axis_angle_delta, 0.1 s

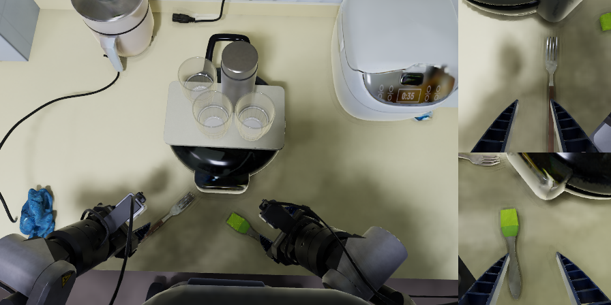R 214 -117 58, 30 36 -88, 79 -61 2, 68. L 220 195 62, 36 -33 -87, -70 -72 -2, 46. Camera 159 -8 842, 28 0 -96, 2 -100 1

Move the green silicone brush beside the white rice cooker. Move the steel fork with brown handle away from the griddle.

right position: 0.0 5.3 -0.9; rotation: -0.19 0.31 0.93 5.0
left position: -1.2 -2.3 -1.9; rotation: 0.39 0.69 -0.61 4.3; gripper: 4.6
